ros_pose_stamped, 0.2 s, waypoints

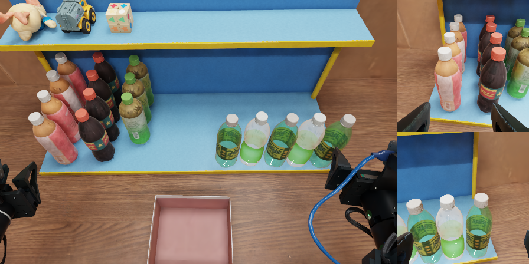R 263 -329 295, 96 -15 -25, -16 -99 0, 92. L 261 328 276, 96 8 -28, 8 -100 0, 50. Camera 24 -21 741, 56 0 -83, -2 -100 -1
right_pose: {position: {x: 0.2629, y: -0.3292, z: 0.2952}, orientation: {x: 0.788, y: -0.061, z: 0.611, w: 0.049}}
right_gripper: {position: 0.0918}
left_pose: {position: {x: 0.2608, y: 0.3280, z: 0.2757}, orientation: {x: -0.799, y: -0.033, z: -0.600, w: 0.027}}
left_gripper: {position: 0.0502}

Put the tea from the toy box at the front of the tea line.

right_pose: {position: {x: 0.2609, y: -0.3343, z: 0.2767}, orientation: {x: 0.801, y: -0.039, z: 0.597, w: 0.028}}
right_gripper: {position: 0.0932}
left_pose: {position: {x: 0.2609, y: 0.3277, z: 0.2757}, orientation: {x: -0.801, y: -0.033, z: -0.597, w: 0.027}}
left_gripper: {position: 0.0506}
